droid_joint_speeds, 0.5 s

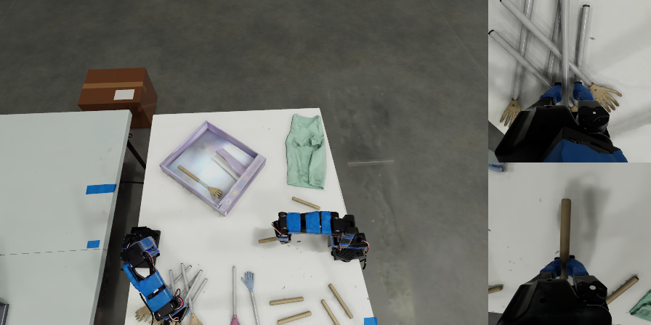R joints 7 10 -1 90 -73, 21 -123 72, -2 -16 -99, 99 16 -4, 12. L joints 55 19 3 69 32, -188 189 36, 1 -1 -100, -44 -90 0, 22. Camera -162 14 911, 47 -1 -88, 0 -100 1

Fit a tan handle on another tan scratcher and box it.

[0.00, 0.00, 0.00, 0.00, 0.00, 1.00, -0.04, 0.02, -0.01, -0.02, -0.01, 1.00]
